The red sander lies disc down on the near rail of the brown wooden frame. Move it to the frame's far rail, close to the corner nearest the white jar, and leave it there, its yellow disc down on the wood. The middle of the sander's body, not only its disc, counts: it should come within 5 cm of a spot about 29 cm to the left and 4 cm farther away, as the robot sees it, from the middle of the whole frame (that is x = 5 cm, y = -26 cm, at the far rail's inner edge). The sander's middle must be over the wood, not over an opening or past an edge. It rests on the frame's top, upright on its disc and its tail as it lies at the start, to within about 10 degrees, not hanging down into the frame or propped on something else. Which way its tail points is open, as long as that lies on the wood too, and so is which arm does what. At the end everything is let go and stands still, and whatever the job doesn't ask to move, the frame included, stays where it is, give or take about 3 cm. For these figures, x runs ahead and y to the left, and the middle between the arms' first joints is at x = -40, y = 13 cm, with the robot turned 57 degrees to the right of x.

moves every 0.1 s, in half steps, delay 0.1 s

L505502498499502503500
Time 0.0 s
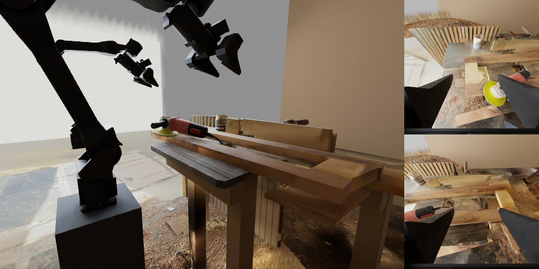C511 R516485393564562546559500419087 L432487505562563547560501420086

L517506495500508511500
L536510486501518522500
L553518476500526530500
L566526466502534539500
L572534455502540545500
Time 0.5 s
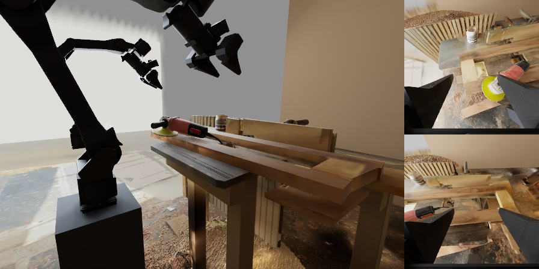C511 R516485393563562546559500419087 L442491500555575537543512411086

L576542444505546550500
L574552434506550552500
L570554427506552552500
L562556422507552550500
L548556422508550547500
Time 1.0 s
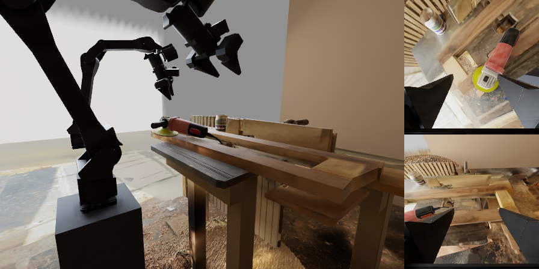C511 R516485393563562546559500419087 L460503483529593521493524403086

L537554426507546541500
L527546438506540534500
L517536455505530526500
L508520473503518516500
L502506490502508505500
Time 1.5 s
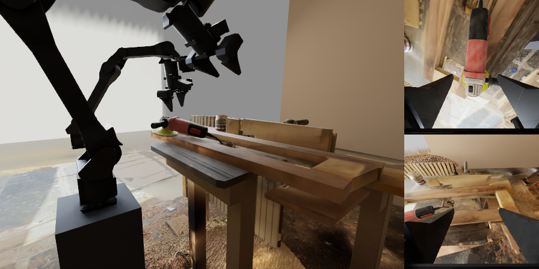C511 R516485393563562546559500419087 L466514469508598519457521412086

hold
hold
hold
hold
L505528506498500505500
L512584517497500517500
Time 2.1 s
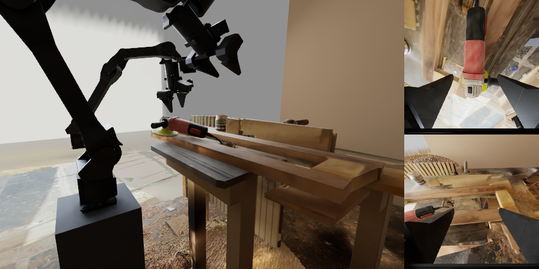C511 R516485393563562546559500419087 L467515470508598520456521413086

L512600517496500521500
L506560508499500512500
L503512501
L500494500
hold
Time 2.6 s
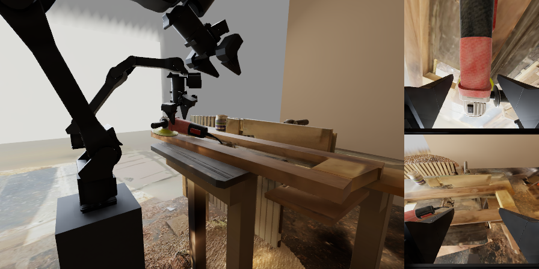C511 R516485393563562546559500419087 L468529472499598518454516412086

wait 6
L499510503
L498522505
L496528506
L498528505
L497520503
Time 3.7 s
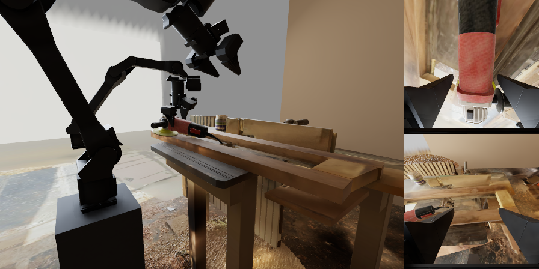C511 R516485393563562546559500419087 L467533473499598518454515412086

L500520504
L499522507
L499516503500500500460
L499506503501500502460
L500502500501500502460
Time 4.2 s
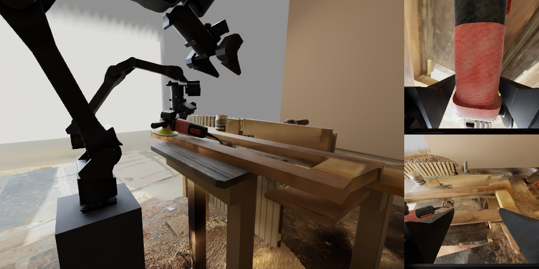C511 R516485393563562546559500419087 L467537474498598518454515412057

L502500499500500500460
L500500500500500500460
L500500500500500500460
L500500500500500500460
L499488503500504500490
L498476505500510500490
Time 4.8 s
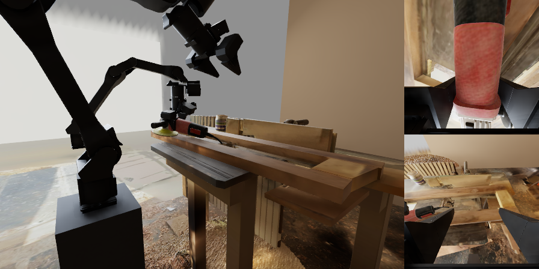C511 R516485393563562546559500419087 L467537474498598518453514413056

L498476505500510500490
L498472510501516497490
L496464515502526495490
L497466512502524495490
L496474515503528497490
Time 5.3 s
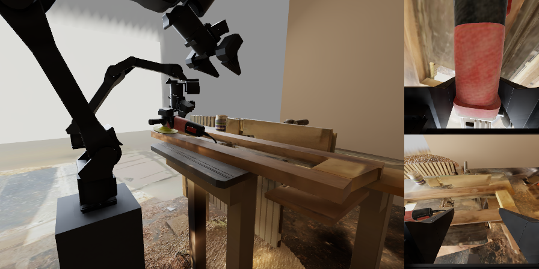C511 R516485393563562546559500419087 L465534476499599517439513422056

L494480516503534497490
L497484512501524497490
L498488514502522495490
L497490512502526495490
L497494512501524497490
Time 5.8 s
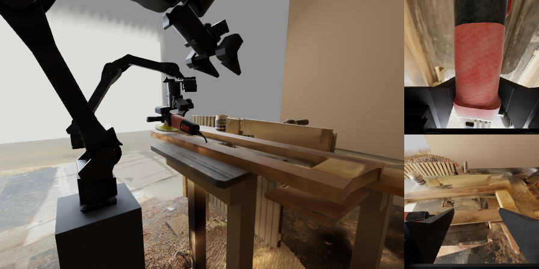C511 R516485393563562546559500419087 L463534479502599516423512437056

L499492512503518497490
L500496509502514495490
L499496507500514496490
L501496506501512497490
L502496505502510495490
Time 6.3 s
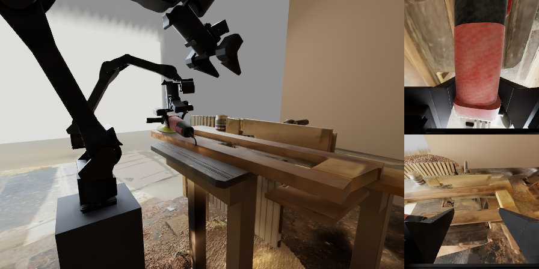C511 R516485393563562546559500419087 L461536481504599515415511448056

L501496506502508495490
L502494505502506495490
L502496504
L503496503501504497490
L503498503
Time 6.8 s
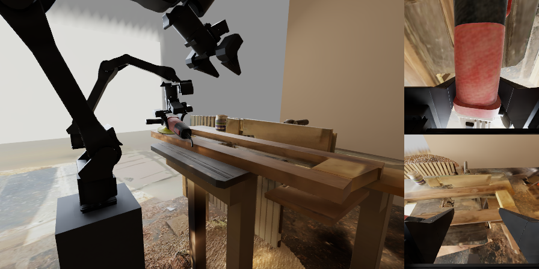C511 R516485393563562546559500419087 L461537481506599515413512452056

L504498505503504497490
L502500504
L501496502501502497531
L502496504501502497531
L503496503501500497529
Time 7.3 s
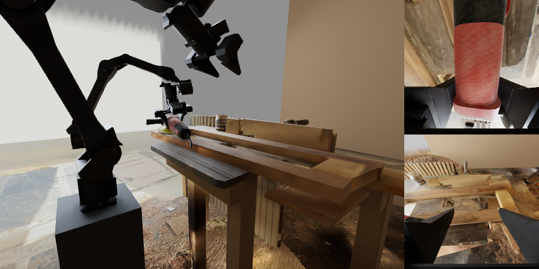C511 R516485393563562546559500419087 L462536482509598516413515454077

L500500500500500500508
hold
hold
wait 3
L504500498508502492500
L506500499516502486500
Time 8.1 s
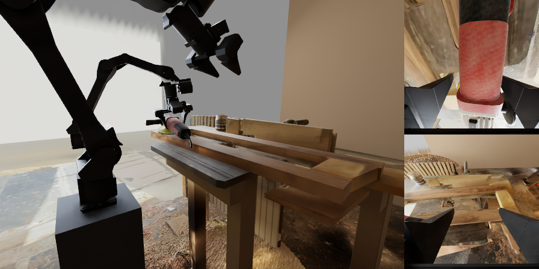C511 R516485393563562546559500419087 L462536482511598519413519455086

L507500501523502479500
L507498501525502473500
L504500500526504471500
L504498500526504469500
L503498501525506467500
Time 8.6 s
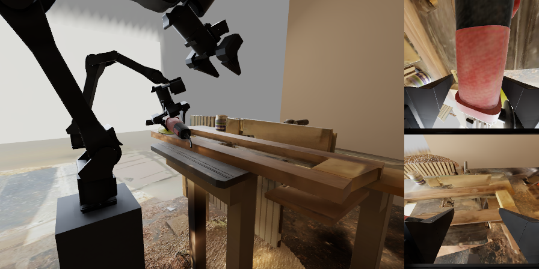C511 R516485393563562546559500419087 L463537482532587537418545464086

L500496500523506468500
L500496500518506472500
L500494500515504476500
L500496500510502487500
hold
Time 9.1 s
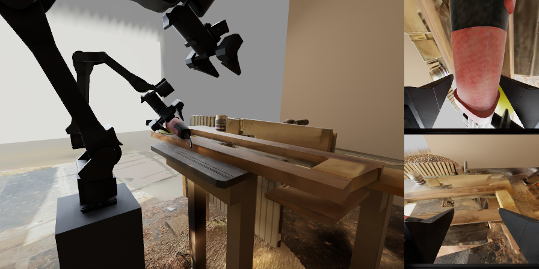C511 R516485393563562546559500419087 L463536482551572547429567476086

hold
hold
hold
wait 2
L501498502500500500460
L500500500500500500460
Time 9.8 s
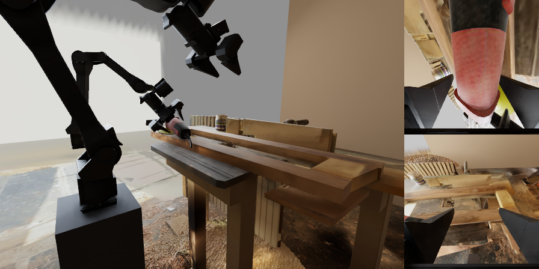C511 R516485393563562546559500419087 L463536482551572547429566476076

L500498500499500498460
L498502501498500501460
L500500500500500500460
L500500500500500500460
L500492500
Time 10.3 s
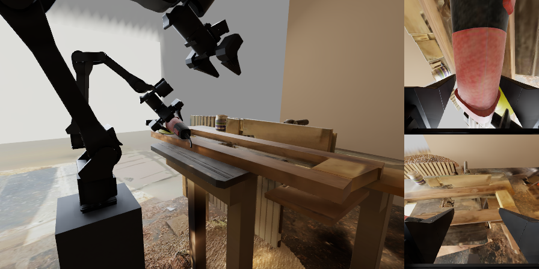C511 R516485393563562546559500419087 L464536482552572547429567476074

L500480500
L503470503
L506462504
L508464503
L512458508501498493490
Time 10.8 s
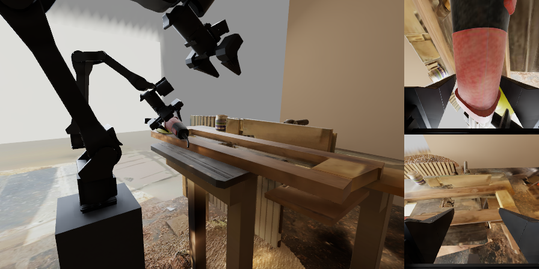C511 R516485393563562546559500419087 L462535482548576545426562475074

L516454511501498493490
L516450512501498493490
L515456509503498492490
L516460511503498492490
L517460514502498495490
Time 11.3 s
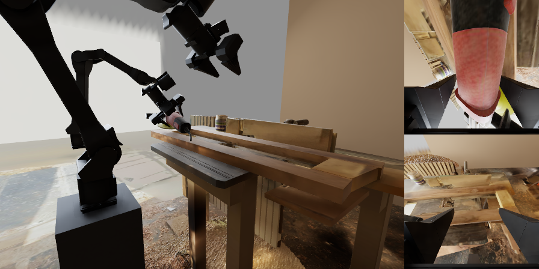C511 R516485393563562546559500419087 L464529484548575546426562474074

L514464511502498495490
L510472507503500492490
L507480501501500493490
L509478500501500493490
L508476503501500493490
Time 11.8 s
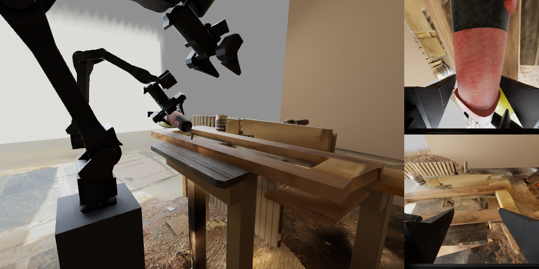C511 R516485393563562546559500419087 L465527485547576546426562474074

L508476503503500492490
L505484502
L504492500
L502494499
L501496502
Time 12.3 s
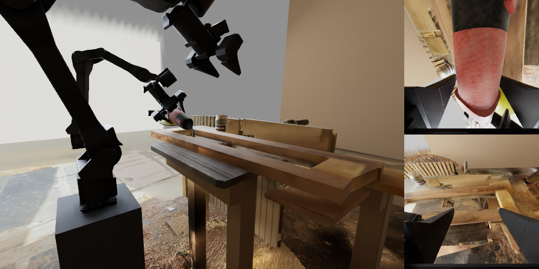C511 R516485393563562546559500419087 L466525485549574547428564474074

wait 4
L503498503
L514498511498498501490
L531492521498496501490
L546488534500494500490
L555486545500492500490
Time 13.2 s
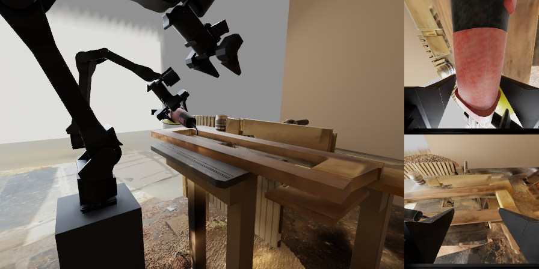C511 R516485393563562546559500419087 L471524489548574547428564473074

L563488553500492500490
L564494561500492500490
L565498567500492500490
L562500571500490500490
L556504571500490500490
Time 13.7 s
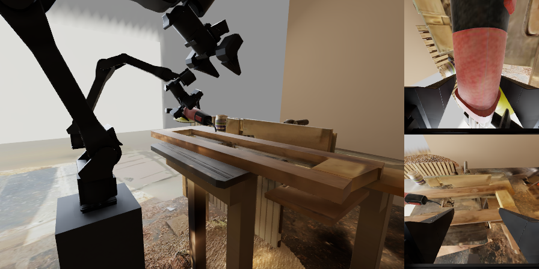C511 R516485393563562546559500419087 L487524504544574551430564467074

L549508570500492500490
L540512565500492500490
L530512559502492499490
L523512551501494497490
L514510537
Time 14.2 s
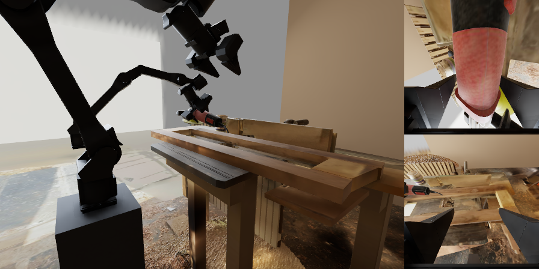C511 R516485393563562546559500419087 L497529520540574554433563462074

L506504524500498500490
L502498510
L502494499
L502494499
L501494497
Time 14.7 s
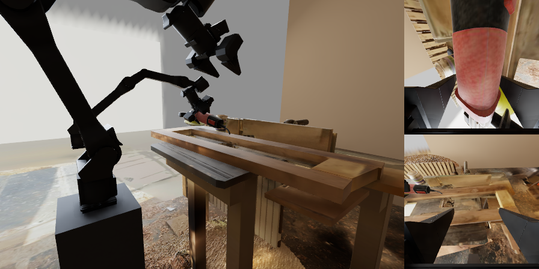C511 R516485393563562546559500419087 L498530523539575554432563462074

L500494500
L499494503
L500496500
hold
hold
hold
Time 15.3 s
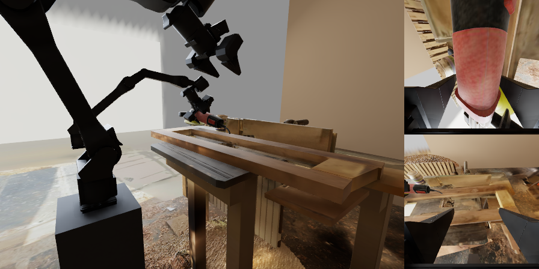C511 R516485393563562546559500419087 L498530523539575554433563462074

hold
L500506500
L500512500
L500516500
L502516499
L500516500
L500512500
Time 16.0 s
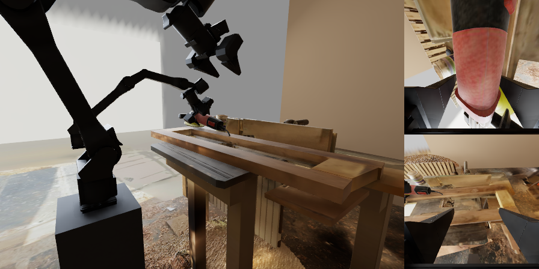C511 R516485393563562546559500419087 L498533523539575554433563462074

L500512500
L500510500
L501510497
L500508500
L501508502
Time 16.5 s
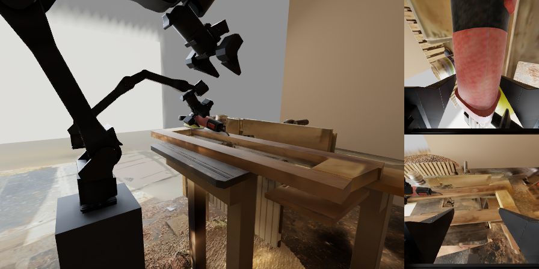C511 R516485393563562546559500419087 L497535523539575554432563462074

L500510500
L500510500
L499512498
L500512500
L500514500
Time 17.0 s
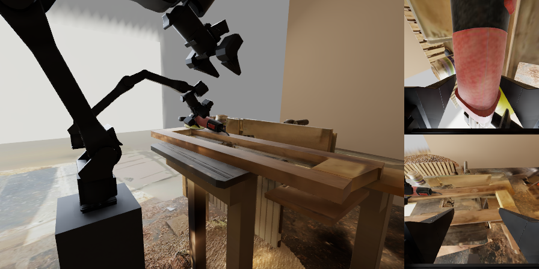C511 R516485393563562546559500419087 L498536523540574555434564462074

L500518500
L501516497
L499516498
L498514496
L497514499
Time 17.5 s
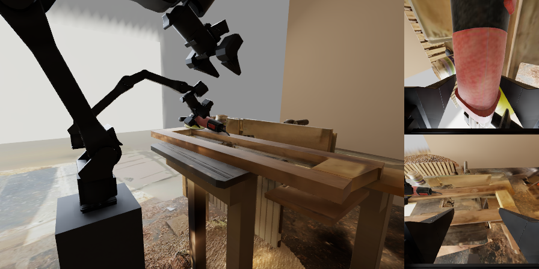C511 R516485393563562546559500419087 L498535523541573555434565463074

L497516499
L500512500
L497510499
L499506498
L500508500
L500506500
L499504498
L500504500
hold
hold
L500504500
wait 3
L500500500500500500514
L498500501500500500513
